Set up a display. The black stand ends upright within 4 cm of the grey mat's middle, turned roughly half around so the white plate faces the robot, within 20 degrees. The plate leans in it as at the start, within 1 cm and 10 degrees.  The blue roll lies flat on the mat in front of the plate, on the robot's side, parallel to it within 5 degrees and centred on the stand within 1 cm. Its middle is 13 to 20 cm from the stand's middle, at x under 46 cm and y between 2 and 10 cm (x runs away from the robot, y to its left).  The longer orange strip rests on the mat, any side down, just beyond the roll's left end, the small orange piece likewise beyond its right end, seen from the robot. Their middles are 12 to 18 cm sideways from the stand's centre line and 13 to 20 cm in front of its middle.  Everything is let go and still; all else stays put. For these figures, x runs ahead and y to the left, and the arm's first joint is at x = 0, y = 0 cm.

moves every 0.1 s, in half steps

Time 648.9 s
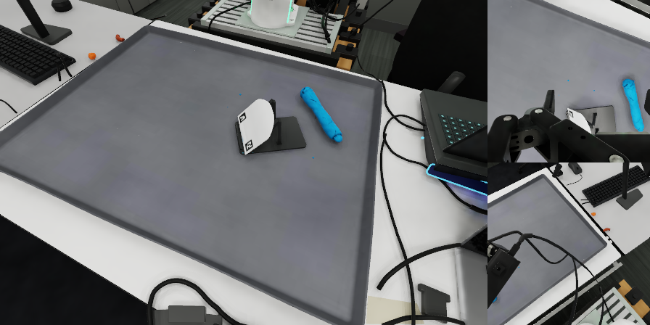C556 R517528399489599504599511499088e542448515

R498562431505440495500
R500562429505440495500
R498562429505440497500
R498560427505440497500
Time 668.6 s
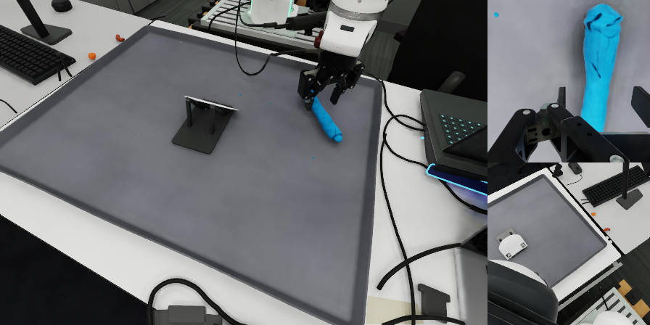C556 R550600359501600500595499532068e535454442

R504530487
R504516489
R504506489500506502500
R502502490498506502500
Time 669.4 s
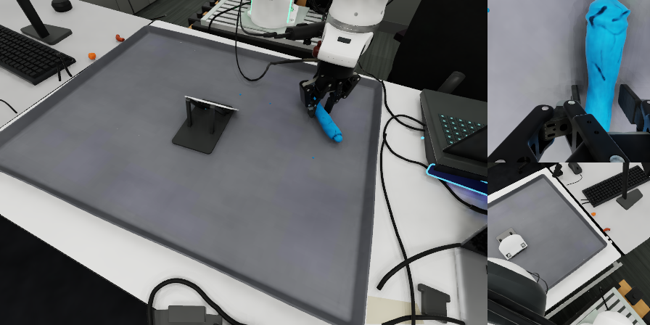C556 R551604358501600500595499531040e535456439

R501500496500504502460
R501500496500502502465
R499500496500500502474
R498500498500500502479
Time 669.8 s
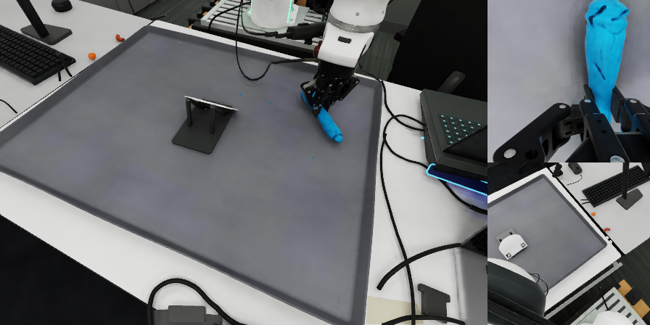C556 R551604357501600500596499529021e535456439

R498500498500500502479
R498500498500500502479
R498484498
R498470498
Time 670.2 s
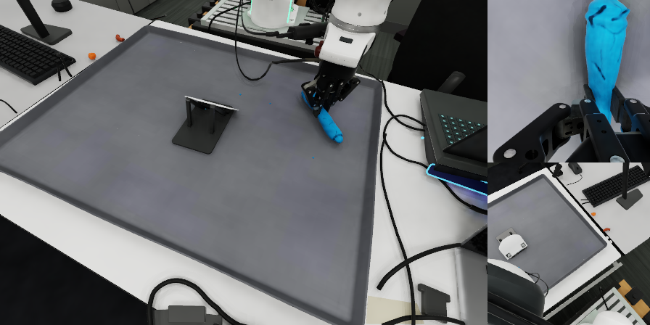C556 R551603357500600499596500529021e536456439

R496450499
R495434505
R494438511
R493450515
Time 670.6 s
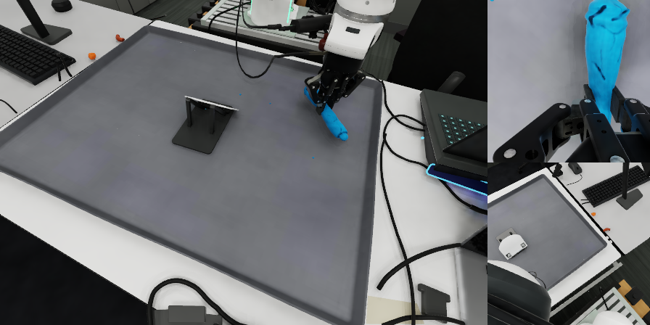C556 R552598355500600498596500529021e535455441

R493466517
R493478519
R494484521
R495486517
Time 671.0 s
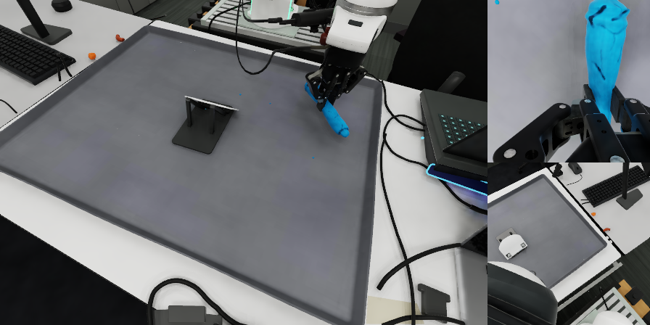C556 R551596356500600499596500529021e535453443

R495488515
R496492510
R497496506
hold
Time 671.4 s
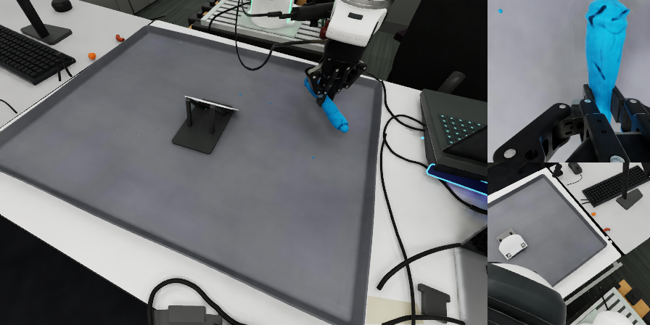C556 R551595357500600500596500529021e535452445

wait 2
R499502496
R499502496
R501502496
R501502496
R503502496
R503502496
R503502496
R478502508500488500490
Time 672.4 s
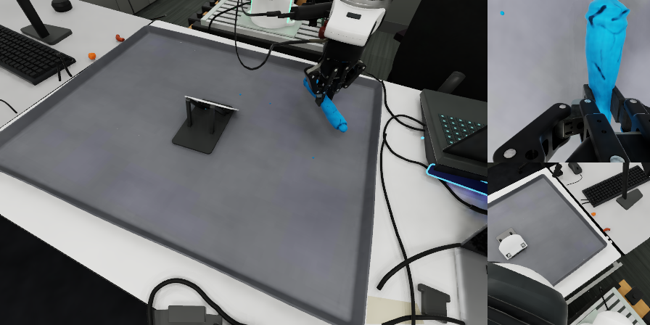C556 R550595357500600500596500529021e534452445

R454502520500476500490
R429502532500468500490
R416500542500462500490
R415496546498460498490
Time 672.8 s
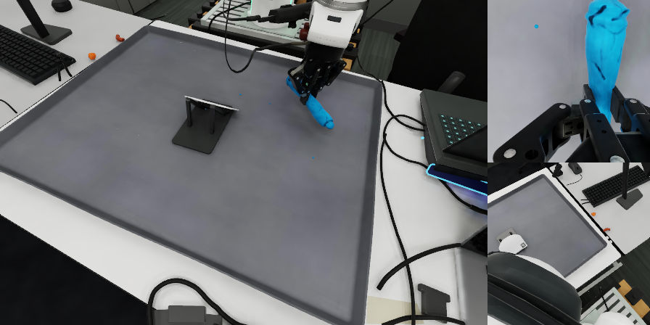C556 R540596361499600502590500543021e531451446

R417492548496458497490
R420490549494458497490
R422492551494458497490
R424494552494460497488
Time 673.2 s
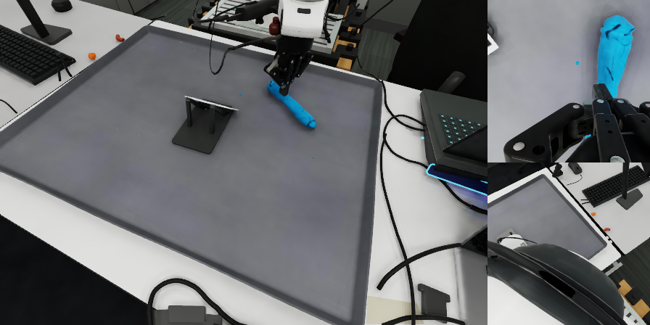C556 R526595367499600502579499561001e527449450

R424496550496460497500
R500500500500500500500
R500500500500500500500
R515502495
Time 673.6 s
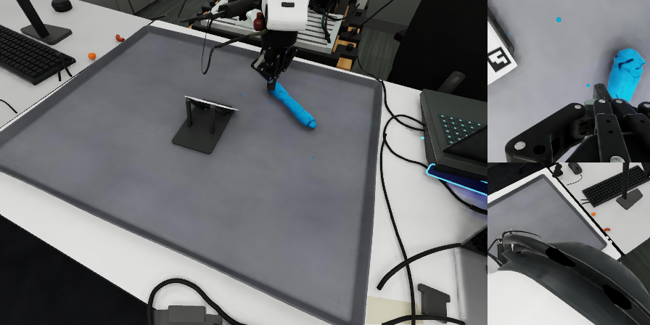C556 R521595370499600502574499567000e525448453

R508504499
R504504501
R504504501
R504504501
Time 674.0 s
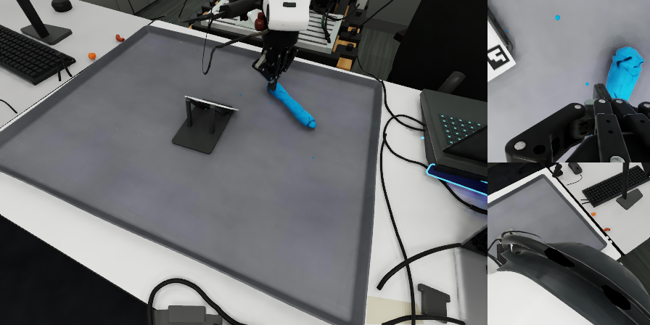C556 R521595370499600502574499567000e525448453

R504504501
R518500499500510500540
R529496497500516500540
R535492498498520500540
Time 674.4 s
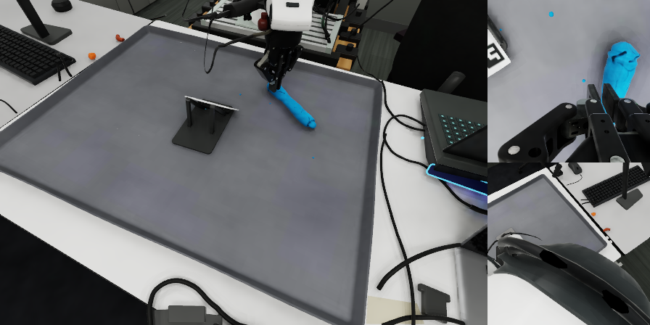C556 R523595370499600502577499564017e526448453

R529490497498518500540
R525488498498516500540
R521486497498516500537
R521484497498516500527
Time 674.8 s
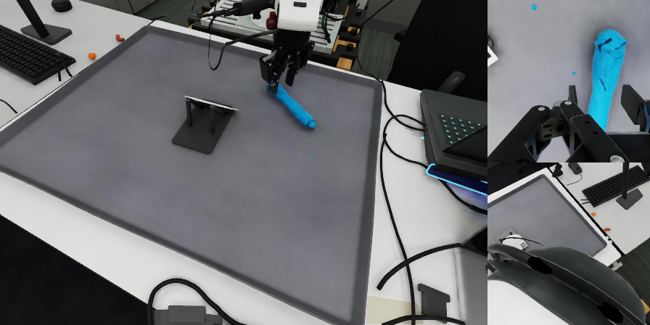C556 R527595370499600502581500558054e527448453

R521484497498516500518
R521484497498514500509
R520484499498514500500
R514486500498510500500
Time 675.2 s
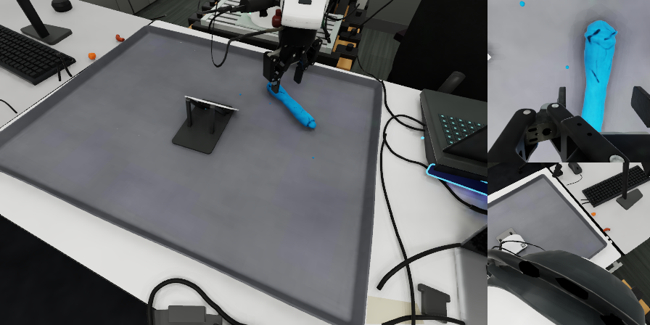C556 R530594369499600501585500553068e528448453

R510488500498506500500
R506488501
R504490503
R504490503
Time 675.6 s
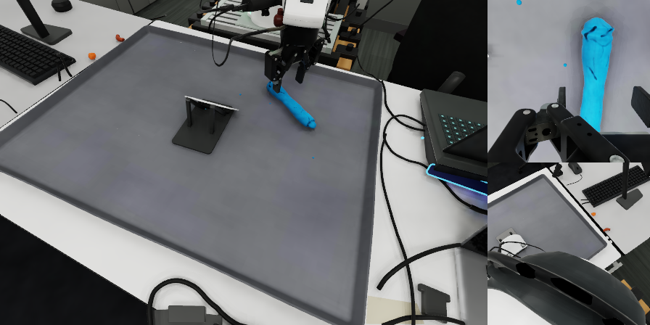C556 R530593369499600501585500552068e528448454

R504490503
R502492502
R501494504
R501498506
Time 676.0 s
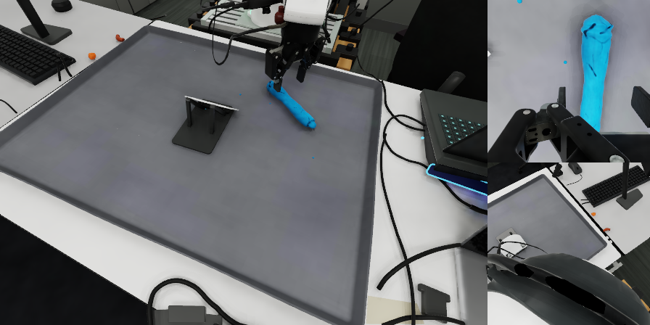C556 R531592368499600500586501552068e528447454

R501500506
R501500504
hold
hold
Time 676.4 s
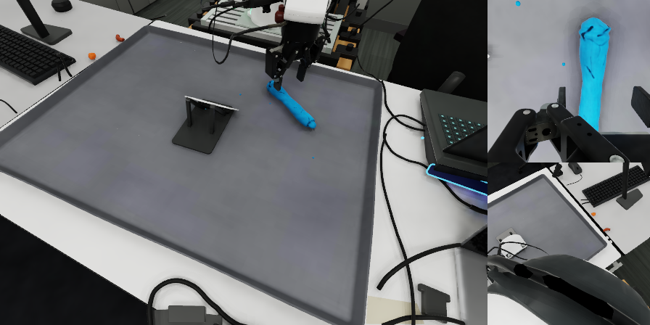C556 R531592369499600500586500552068e528447455

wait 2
R508518487
R517534474
R517552472
R514566468
R507568469
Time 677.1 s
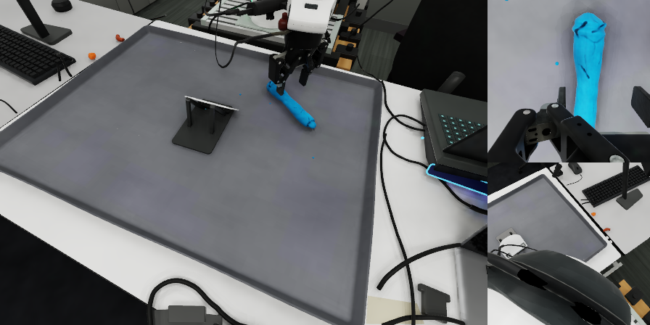C556 R533596369500600502586499551068e528449451

R501564470
R499548471
R497534473
R496524475
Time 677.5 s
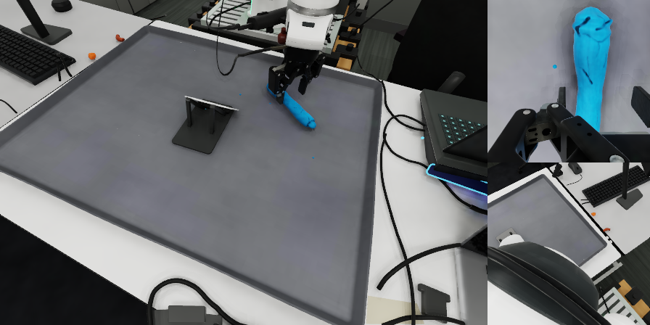C556 R533602368500600502586499551068e528451446

R496518475
R496518477496498501460
R496516477496498501460
R496518477496498501460
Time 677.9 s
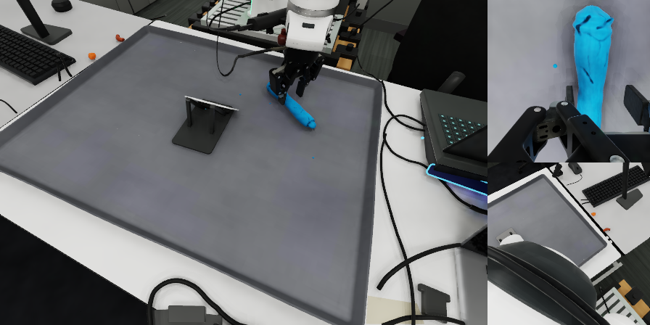C556 R533602368500600502586499551050e528451446

R496516479496498501460
R496516479496498501460
R496518485498500500465
R496516487498500500474
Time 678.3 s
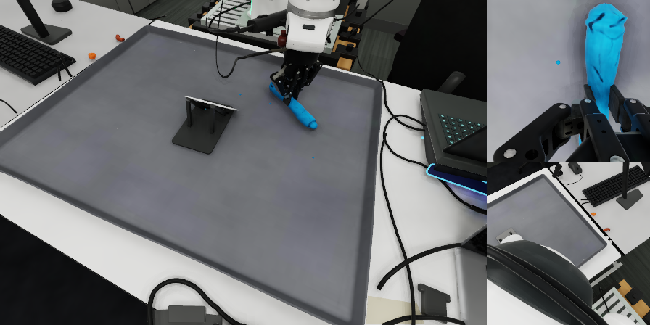C556 R533602367500600501586499552021e528452445

R498514487498500500479
R498512487498500500479
R498510487498500500479
R498496487
R498480487
R498460487
R498440487
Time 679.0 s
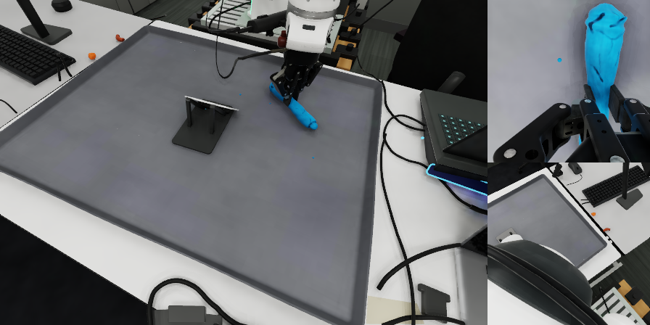C556 R533602366500600501586500551021e528452445

R497444493
R497452504
R498462512
R497470516
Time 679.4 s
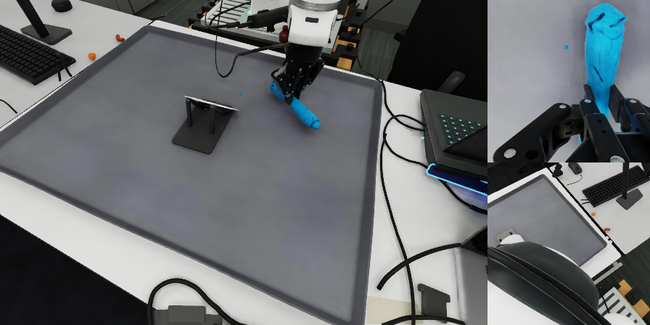C556 R533599363500600499586500551021e528451447

R497472516
R498474514
R498480512
R498490510
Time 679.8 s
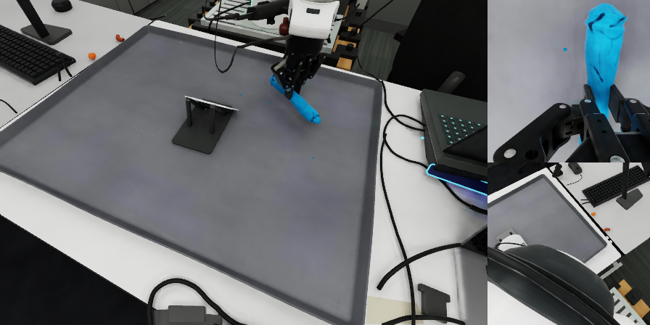C556 R533595364500600500586500551021e528450449

R501498508
R501504506
R502506502
R502504498
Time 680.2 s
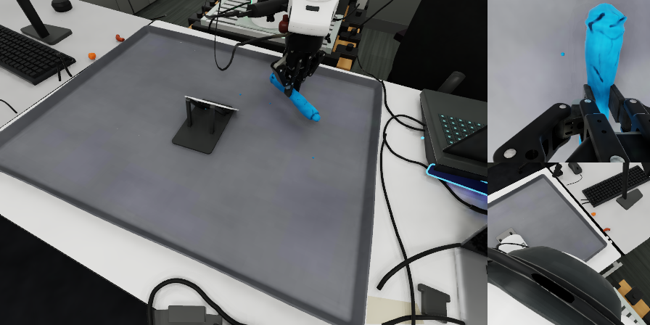C556 R533595366500600501586500551021e528449450

R503502496
R501502494
R501502494
R501502494
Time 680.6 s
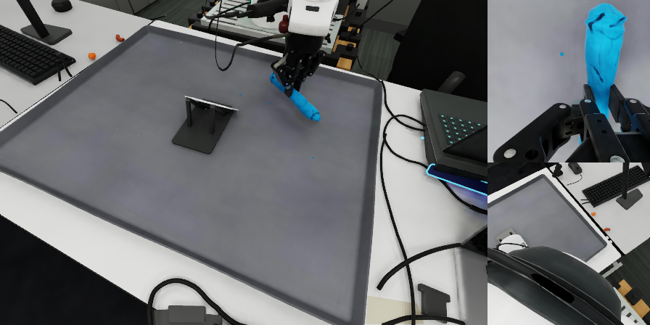C556 R533595366500600501586499551021e528449450

R501502494
R501502494
R501502494
R477502506498498500490
R452502518498496500490
R427500532500492500490
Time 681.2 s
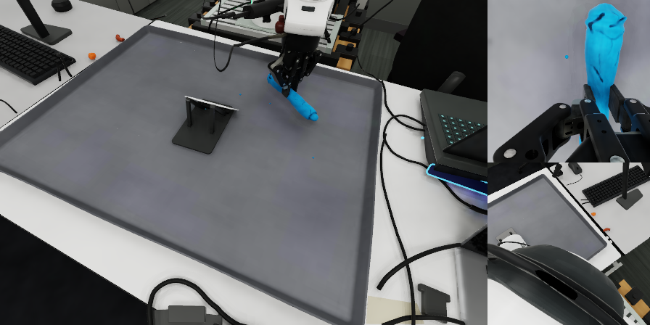C556 R530595367501600501585499553021e527449451

R413498544500488502490
R408494551498484502490
R412490554498480502490
R414490554498472502490
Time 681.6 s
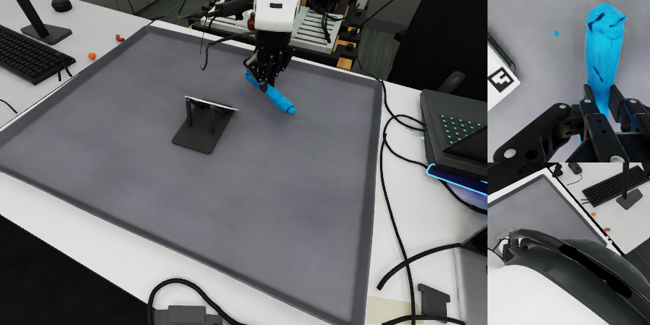C556 R516596372500600502580499560021e524448453

R415488554498466500490
R418488553498458500490
R420490551498452500490
R425490546496448501490
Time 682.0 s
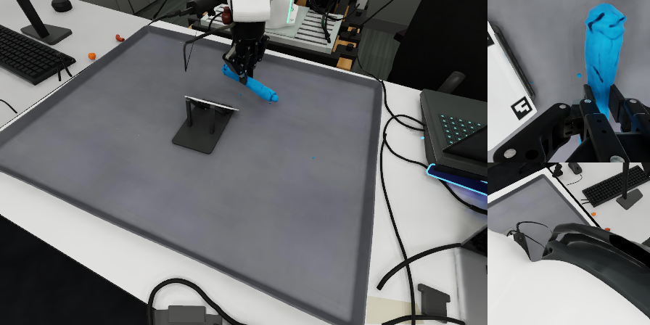C556 R504595379501600502565498576021e521447457

R432492543496446501490
R440500540498448502490
R449508536498454502490
R456512529498460500490
